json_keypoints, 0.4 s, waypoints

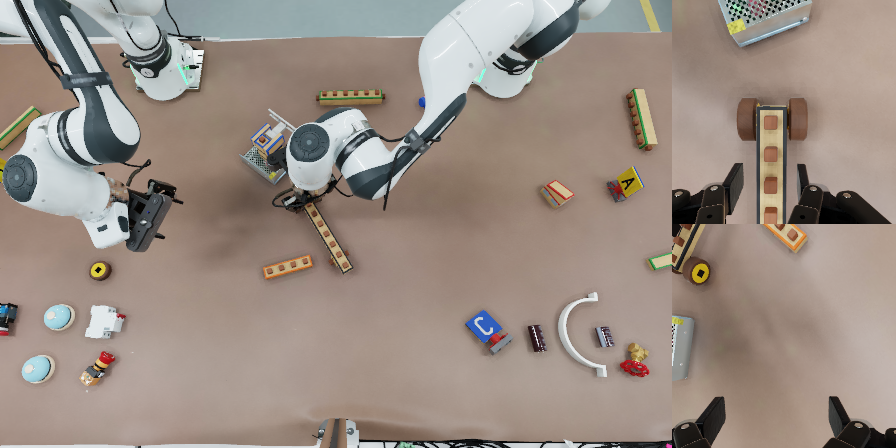R 526 -369 170, -18 25 -95, 85 -45 -28, 86. L 450 -51 97, -12 -7 -99, -51 86 0, 48. Camera 861 37 1038, -35 -2 -94, -1 100 -2
{"right": {"points": [547.3, -399.3, 284.3, 480.6, -345.3, 185.0, 570.6, -393.5, 155.3]}, "left": {"points": [464.1, -42.2, 215.6, 432.1, -21.9, 96.8, 466.9, -80.3, 96.9]}}

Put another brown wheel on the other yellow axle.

{"right": {"points": [583.9, -518.4, 229.7, 545.7, -460.9, 118.1, 602.4, -549.3, 103.5]}, "left": {"points": [468.8, -39.8, 258.5, 466.4, 8.1, 140.6, 510.2, -65.1, 140.8]}}
